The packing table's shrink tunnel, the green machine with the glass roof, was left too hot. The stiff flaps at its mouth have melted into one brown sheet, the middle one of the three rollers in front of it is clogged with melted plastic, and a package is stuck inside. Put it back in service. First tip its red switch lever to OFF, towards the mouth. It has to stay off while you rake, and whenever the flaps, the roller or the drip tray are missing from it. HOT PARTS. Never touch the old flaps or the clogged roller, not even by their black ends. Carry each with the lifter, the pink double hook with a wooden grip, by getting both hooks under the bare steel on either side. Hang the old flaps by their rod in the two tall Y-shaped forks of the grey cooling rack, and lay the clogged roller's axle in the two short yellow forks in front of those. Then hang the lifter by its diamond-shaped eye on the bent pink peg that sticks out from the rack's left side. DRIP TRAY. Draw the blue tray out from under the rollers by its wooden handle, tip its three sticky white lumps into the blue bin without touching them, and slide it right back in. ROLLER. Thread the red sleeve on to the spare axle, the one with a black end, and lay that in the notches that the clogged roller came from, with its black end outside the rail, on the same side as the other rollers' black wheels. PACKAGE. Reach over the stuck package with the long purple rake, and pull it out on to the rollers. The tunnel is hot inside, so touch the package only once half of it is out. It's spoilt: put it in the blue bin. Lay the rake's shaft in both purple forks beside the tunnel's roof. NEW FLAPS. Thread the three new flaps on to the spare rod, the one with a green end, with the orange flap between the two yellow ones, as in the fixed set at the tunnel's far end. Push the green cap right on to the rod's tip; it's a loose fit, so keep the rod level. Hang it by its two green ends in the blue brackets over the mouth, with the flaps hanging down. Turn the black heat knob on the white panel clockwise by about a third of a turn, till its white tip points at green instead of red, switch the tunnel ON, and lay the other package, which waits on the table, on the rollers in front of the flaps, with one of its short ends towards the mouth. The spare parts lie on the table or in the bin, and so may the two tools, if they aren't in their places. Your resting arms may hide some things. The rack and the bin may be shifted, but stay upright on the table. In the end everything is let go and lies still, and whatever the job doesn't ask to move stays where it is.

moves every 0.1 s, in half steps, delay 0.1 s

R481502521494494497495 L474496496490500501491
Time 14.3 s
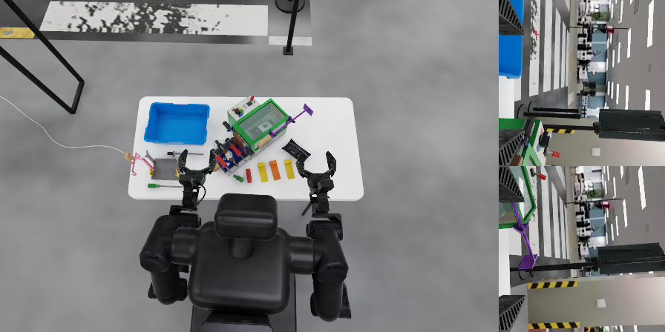C569 R571762371494500600600506506108e570760221 L446775380507498600600496493108e430766230

R461504543491488495495 L451492491480500501491
R437496572489480492486e573518578 L415476485469500506475e404468478
R422498588485476492487e581518607 L396474481459500506478e380460488
R413496596484472487481 L384462479456500508466
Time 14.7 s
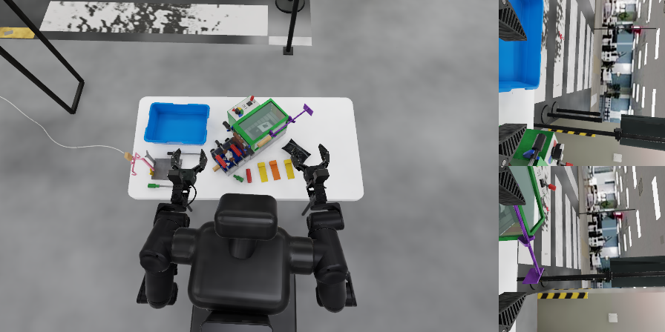C569 R560765383482511598598503517098e577763233 L431775377507523597600494494088e419763230

R413496598483474489486 L380462478454500507475
R415494599483474489481 L369462483456498510471e414492576
R415492599483474489486 L360460488458496512481e405490609
R416492601483474489481 L359474485456496510482
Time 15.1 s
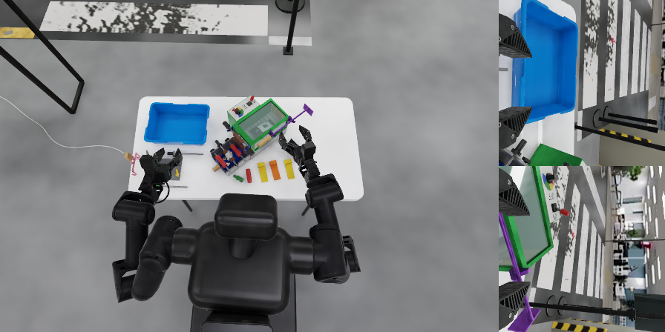C569 R545767399468525591594500533080e584765257 L412773372508553585600495494059e402758238

R414492603483474489487 L356476489456496508490
R414494603483474489481 L360488488455496505494
R412494600483474489487 L360494488453496505500e365340551
R417496597483474489482 L369514481451496505500e393332537
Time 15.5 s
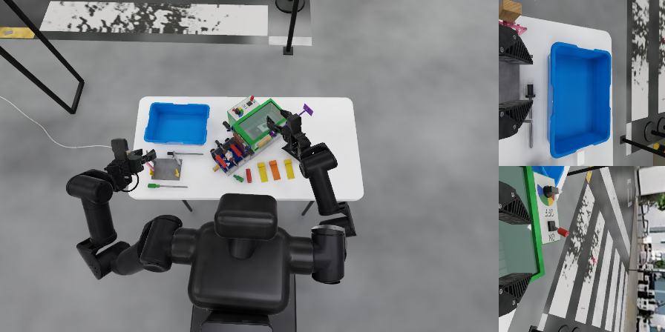C569 R526769421453542578585499552058e581757290 L384770368505580559600498495046e379742260

R421494596483476489487 L380518478453496505500
R436494579487482492486 L408514480463498503500
R446494563489484492491 L428512483471498504500
R473498534495492495494 L463510489484498502500
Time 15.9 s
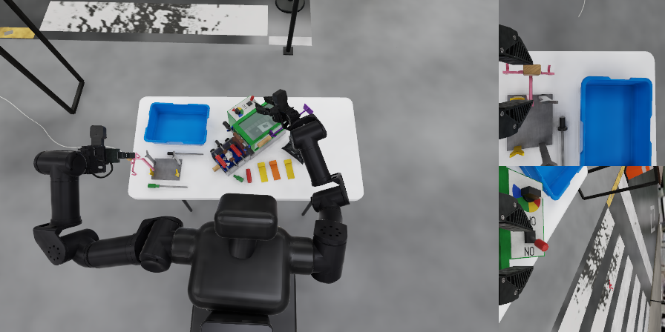C569 R512770436445552565577501564043e574745310 L364772364502593536600499497046e366718267

R492494515 L486504496494498501500
Re508494503 L498504498
Re508494503
hold
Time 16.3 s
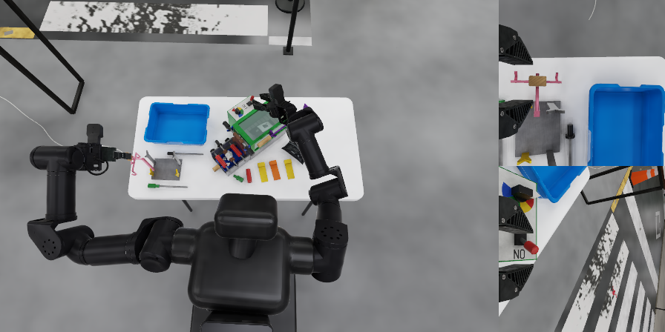C569 R511769437445553565576500565041e572741315 L363773364501594534600499498046e365714269

hold
hold
hold
hold
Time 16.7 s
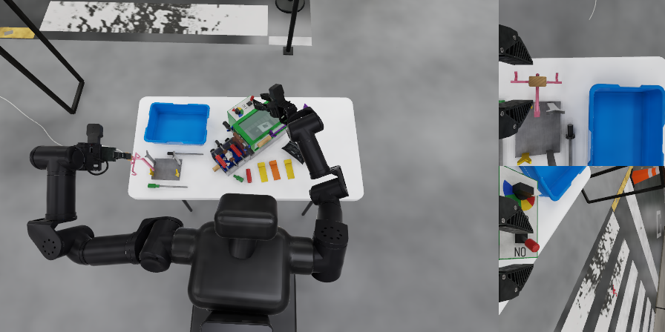C569 R511769438445553565576500564041e573741315 L363773364501594534600499498046e365714269

hold
hold
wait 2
R487510516
R473522532
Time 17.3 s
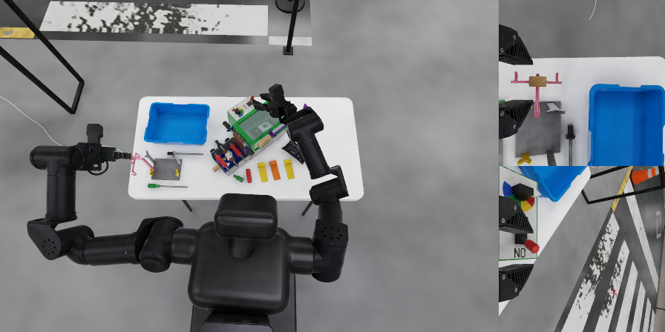C569 R511769439446553565577500564041e571740316 L363773364501594534600499498046e365714269

R459528532
R459526528
R462516509
R465506489e499496504
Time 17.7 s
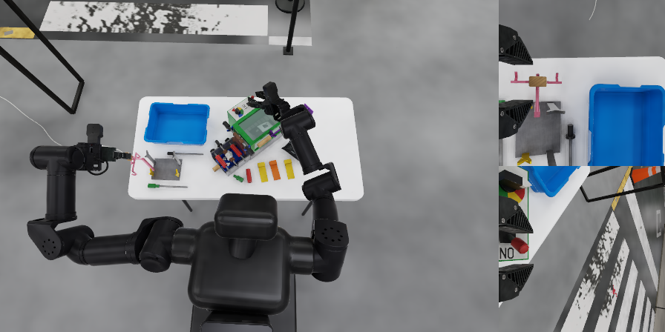C569 R504774444446553565577500564041e566738319 L363773364501594534600499498046e365714269

R465500477e510502498
R472500474
R468502473
R470506473
